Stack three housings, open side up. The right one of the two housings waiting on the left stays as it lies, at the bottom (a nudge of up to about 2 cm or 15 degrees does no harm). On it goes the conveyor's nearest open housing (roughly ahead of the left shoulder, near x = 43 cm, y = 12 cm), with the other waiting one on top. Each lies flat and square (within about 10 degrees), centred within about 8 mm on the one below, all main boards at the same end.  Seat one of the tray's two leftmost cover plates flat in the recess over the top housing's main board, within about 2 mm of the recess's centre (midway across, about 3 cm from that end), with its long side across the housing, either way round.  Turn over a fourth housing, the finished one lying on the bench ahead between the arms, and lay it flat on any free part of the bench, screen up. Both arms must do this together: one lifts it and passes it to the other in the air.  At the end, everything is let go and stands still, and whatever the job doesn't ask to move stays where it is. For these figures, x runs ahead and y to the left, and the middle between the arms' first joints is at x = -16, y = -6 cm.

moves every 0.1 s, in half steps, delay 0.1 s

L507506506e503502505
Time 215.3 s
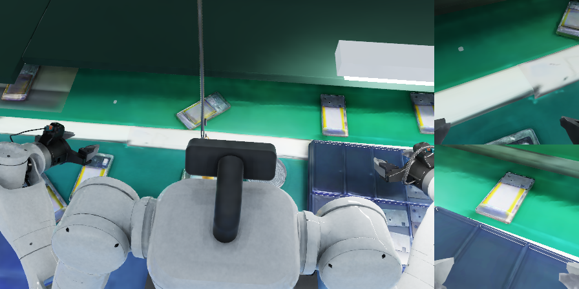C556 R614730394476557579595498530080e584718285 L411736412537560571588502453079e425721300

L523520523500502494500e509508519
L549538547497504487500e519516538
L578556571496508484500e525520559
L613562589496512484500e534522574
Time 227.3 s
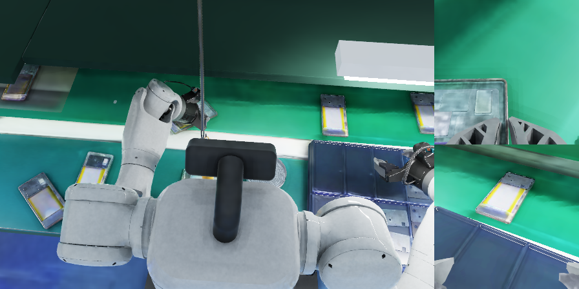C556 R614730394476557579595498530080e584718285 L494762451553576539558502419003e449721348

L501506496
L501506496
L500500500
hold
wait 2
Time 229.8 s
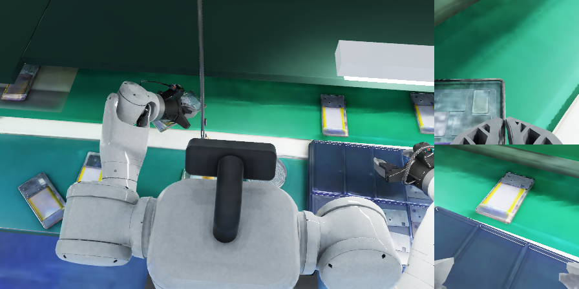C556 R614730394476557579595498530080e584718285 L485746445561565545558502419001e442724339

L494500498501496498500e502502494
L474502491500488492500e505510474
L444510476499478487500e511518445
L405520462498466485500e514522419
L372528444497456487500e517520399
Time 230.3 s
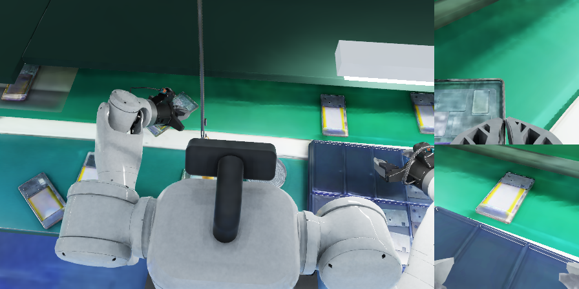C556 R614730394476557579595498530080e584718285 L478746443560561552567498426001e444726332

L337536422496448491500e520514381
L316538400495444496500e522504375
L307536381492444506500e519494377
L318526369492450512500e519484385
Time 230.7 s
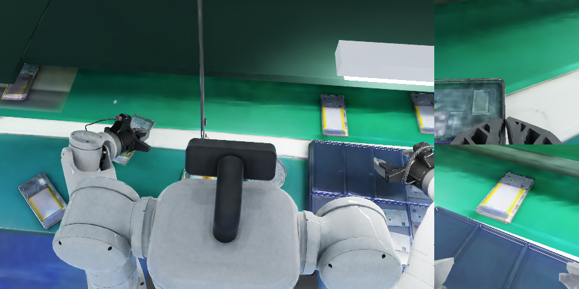C556 R614730394476557579595498530080e584718285 L445752427540559570589493454001e448728310

L342514374491458516500e517478401
L376508392491468516500e512478425
L426502430493480511500e507484452
L471502469497492503500e503492480
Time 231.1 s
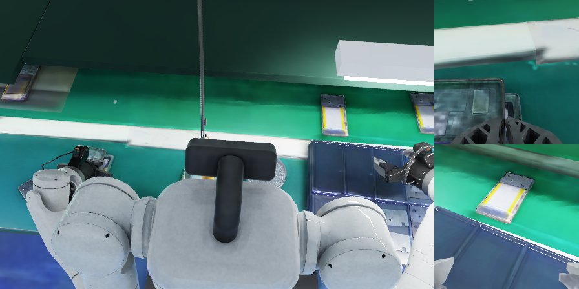C556 R614730394476557579595498530080e584718285 L417755405515565574598501480001e451725293

L496500493
hold
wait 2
L515514506e512502503
L545532525e534504513
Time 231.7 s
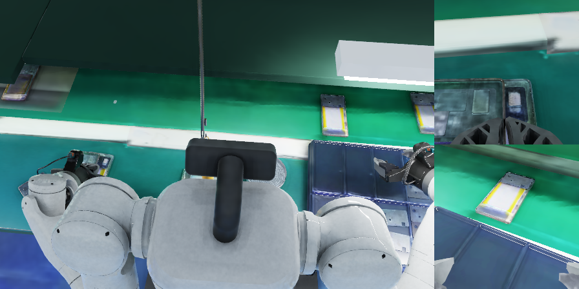C556 R614730394476557579595498530080e584718285 L415755403512566574598502482001e452724291

L559534533e539506517
L540520519e522502510
L513508506
L502506501
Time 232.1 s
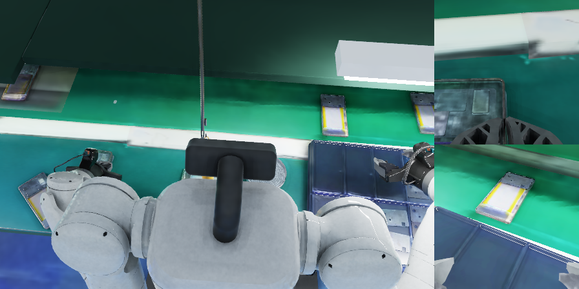C556 R614730394476557579595498530080e584718285 L422758407512565575598502482001e457725293

L502506501
L502506501
L502506501
L502506499
L501504498
L500504500
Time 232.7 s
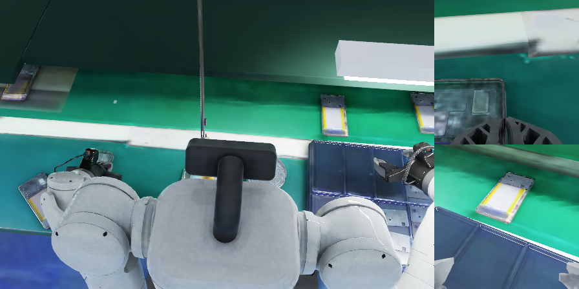C556 R614730394476557579595498530080e584718285 L422759407513566574598501482001e457725293

L500506500
L500506500
L500506500
L502506501
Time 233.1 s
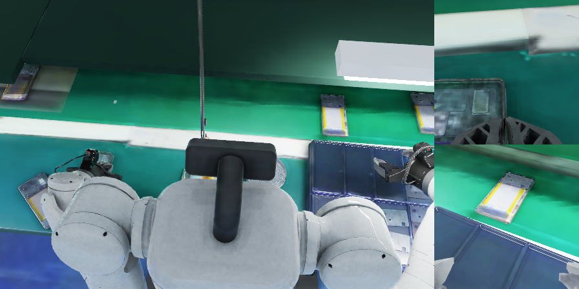C556 R614730394476557579595498530080e584718285 L422760407512566574598502482001e457725293

L502504501
L500504500
L500506500
L500500500
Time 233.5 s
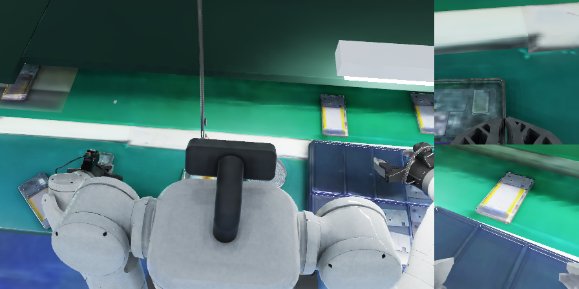C556 R614730394476557579595498530080e584718285 L422761407513566574598502482001e457725293

hold
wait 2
L500500500500500500514
L500500500500500500514
L500500500500500500510
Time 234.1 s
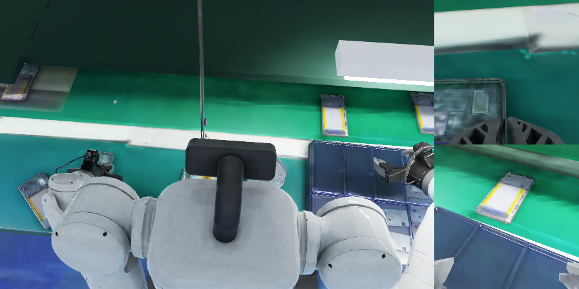C556 R614730394476557579595498530080e584718285 L422761407512566574598502482008e457725293

hold
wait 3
L500470500
L500440500
L497448503
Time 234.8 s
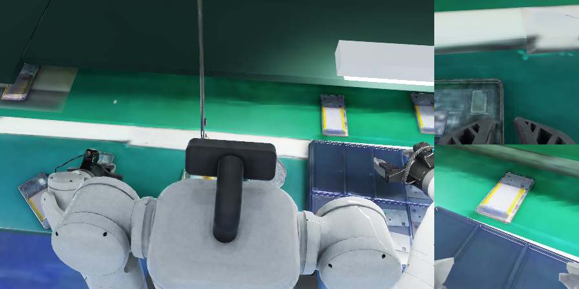C556 R614730394476557579595498530080e584718285 L423758407513566574598500482014e457725293

L496480501
L498496499
L498496499
L498496499
L498496499
hold
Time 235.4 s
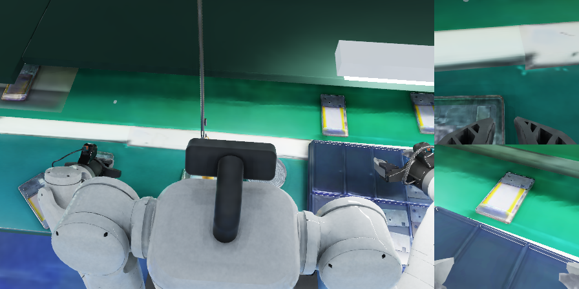C556 R614730394476557579595498530080e584718285 L423754407513566574598501482014e455725293

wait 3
L496500501e498500499
L481498501502492501500e497498497
L460498503506482500500e496498493
L440500498506476500500e495496488
L424506492506470500500e491496487
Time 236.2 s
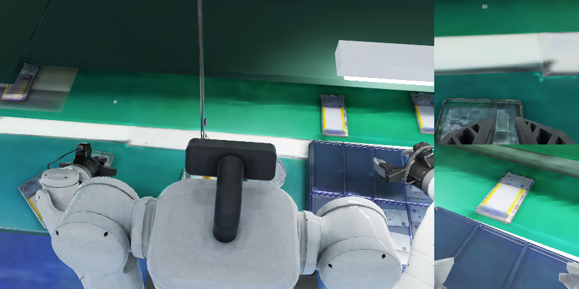C556 R614730394476557579595498530080e584718285 L417752408506563578600502490014e455725292

L409512485504462499500e492494485
L399516474502458499500e490494485
L394518463501456498500e488494482
L391522450499454498500e488492482
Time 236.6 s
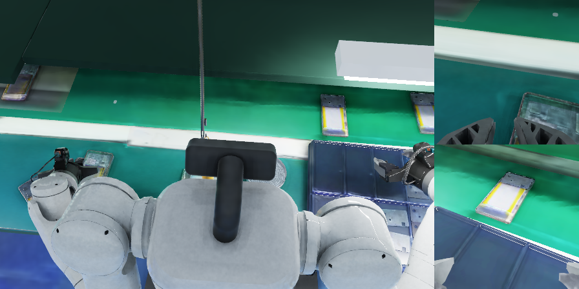C556 R614730394476557579595498530080e584718285 L398752405485559579598501518014e453723289

L394526440497454497500e488492482
L403528432495456496500e490492483
L414530429493460496500e490492485
L425530432493464496500e491494487
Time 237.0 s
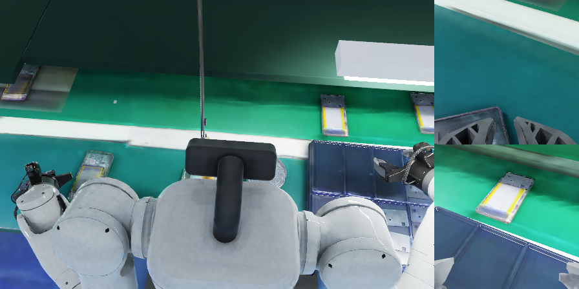C556 R614730394476557579595498530080e584718285 L378755394461560570587500548014e451722286

L440526438493470496500e492494490
L457522451493478496500e494496492
L475516468494486498500e495498496
L490512485496494499500e499498498
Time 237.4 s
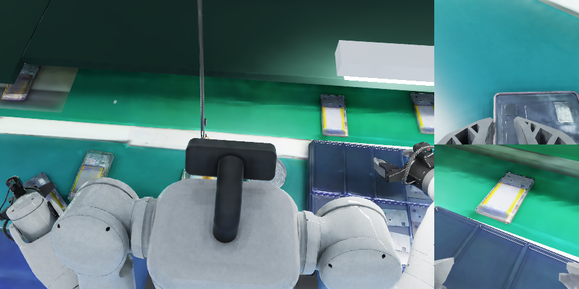C556 R614730394476557579595498530080e584718285 L367758383450563560577500564014e450721284

L498510493
L499510498
L499510498
L501508498
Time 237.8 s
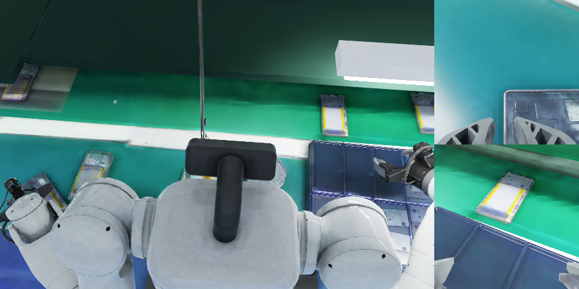C556 R614730394476557579595498530080e584718285 L366759382449564558576501565014e450721283

L501504498
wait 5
L500504500
L502506501
L502508501
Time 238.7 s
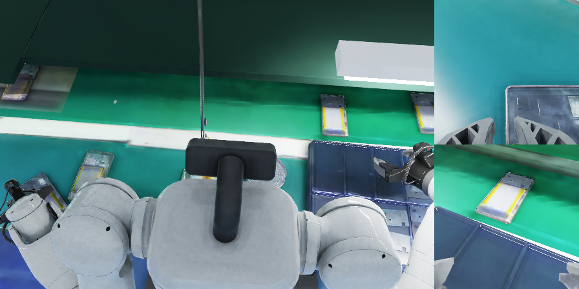C556 R614730394476557579595498530080e584718285 L366760382450564558576500565014e450721283

L503508503
L504510501
L504510501e491494489
L502508501e489494489
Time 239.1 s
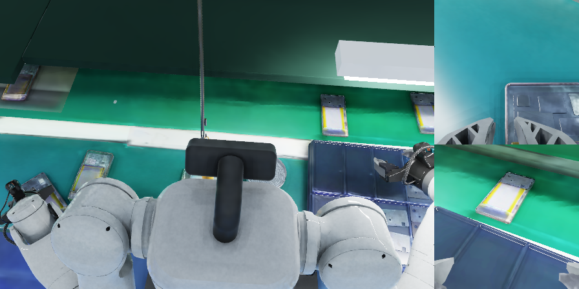C556 R614730394476557579595498530080e584718285 L366761382450564558576500566014e450721283

L501508498
L502506501
L502506501
L500506500
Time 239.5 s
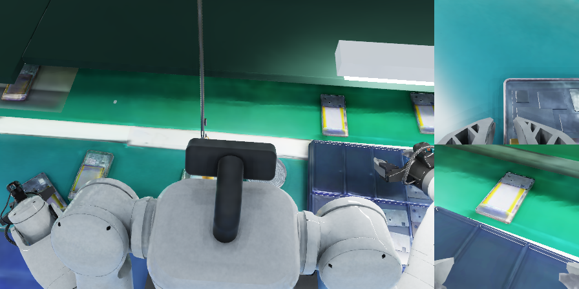C556 R614730394476557579595498530080e584718285 L366762382450564558576500565014e448720282

L500506500
L502506501
L502506501
L500500500
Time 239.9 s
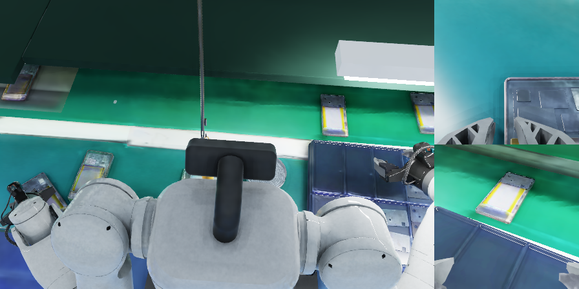C556 R614730394476557579595498530080e584718285 L366763382449564558576500565014e448720282

hold
hold
hold
L500500500500500500486
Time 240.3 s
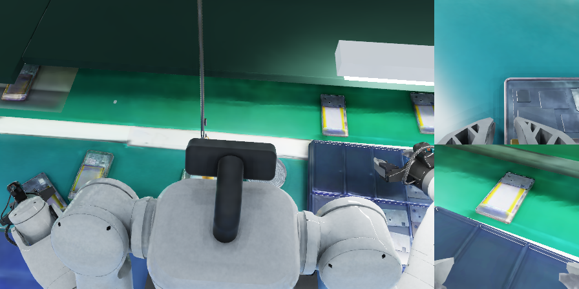C556 R614730394476557579595498530080e584718285 L366763382450564558576500565014e448720282

L500500500500500500486
hold
hold
hold
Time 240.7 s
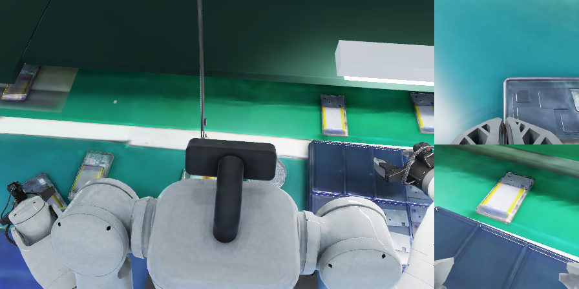C556 R614730394476557579595498530080e584718285 L366763382450564558576500565001e448720282

hold
L500488500
L500476500
L499460502
L498446506
L498458506
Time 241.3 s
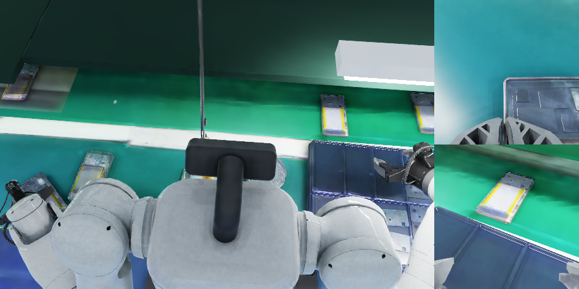C556 R614730394476557579595498530080e584718285 L366760381450566557575501566001e448720282

L498476508
L500488508
L500488506
L500488506e493496494
L500488508
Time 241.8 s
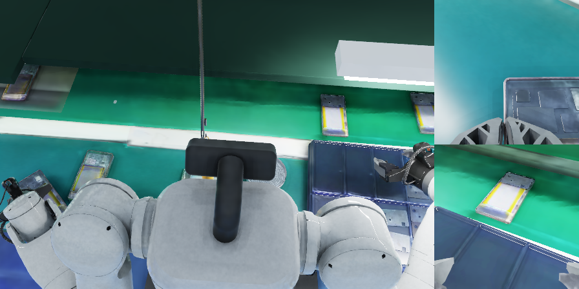C556 R614730394476557579595498530080e584718285 L366757381450565557575500566001e448720282

L501492504
L503496503
L503498503
hold
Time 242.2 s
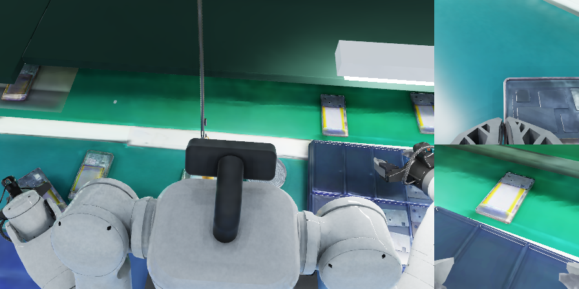C556 R614730394476557579595498530080e584718285 L366756382449564558576501565001e447720282

hold
hold
hold
L505494512501506502500e490498497
L521482543505524505500e468490489
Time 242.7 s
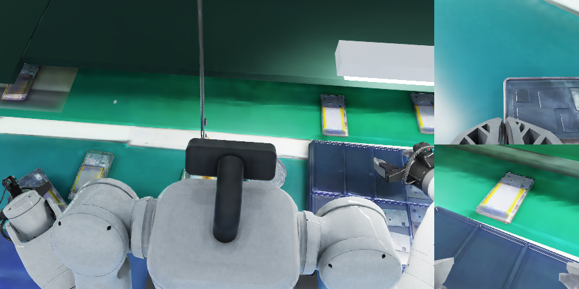C556 R614730394476557579595498530080e584718285 L366756382450564558576500565001e446719281

L552470576507548506500e436478483
L585472590505564505500e413464478
L617488580499574504500e402454479
L640508555493580502500e403446484
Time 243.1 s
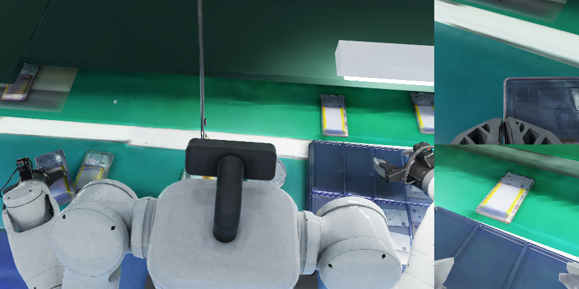C556 R614730394476557579595498530080e584718285 L380749399473559576594501533001e434714278

L639524523488574499500e413446491
L615530498486558498500e432454498
L569524490490536499500e459470499
L524516490494514498500e484486500
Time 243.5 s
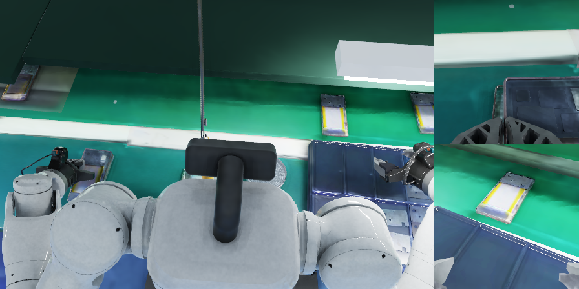C556 R614730394476557579595498530080e584718285 L407751404511563577599501486001e418705276

L500510494
L493508496
L494506498
L494506498
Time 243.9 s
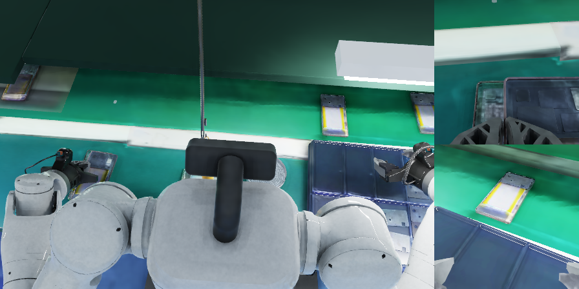C556 R614730394476557579595498530080e584718285 L409752403514564576598501482001e416704276

L496504499
hold
hold
hold
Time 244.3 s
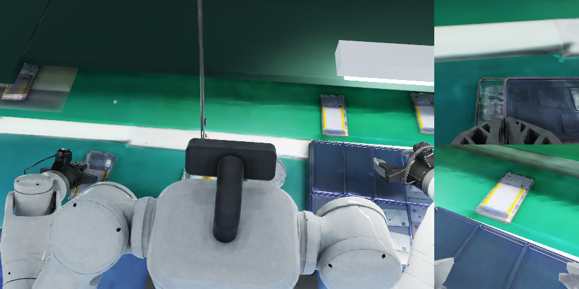C556 R614730394476557579595498530080e584718285 L408752403514564576598500482001e416704277

hold
L489510516e496508515
L470528542e483522545
L463532550e481524553
L478518529e490512530
L495504509
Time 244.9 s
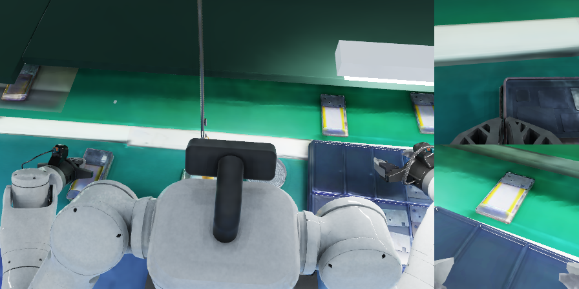C556 R614730394476557579595498530080e584718285 L403757410514564575598500482001e414707283

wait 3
L502502501
L502504501
L500506500
L498506499
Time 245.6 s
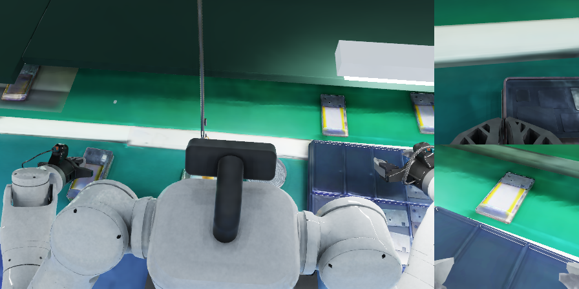C556 R614730394476557579595498530080e584718285 L403757410514564576598500482001e413707284

L498506499
L498506499
L498508499
L498508499
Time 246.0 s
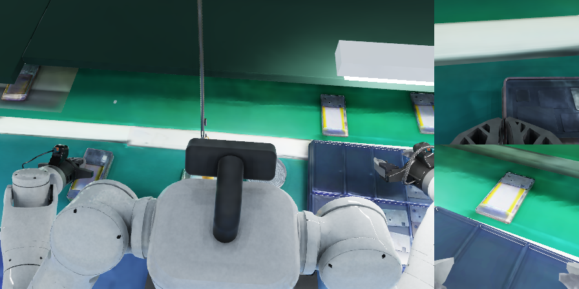C556 R614730394476557579595498530080e584718285 L403758410514564576598500482001e413707285

L498508499
L500500500
hold
hold
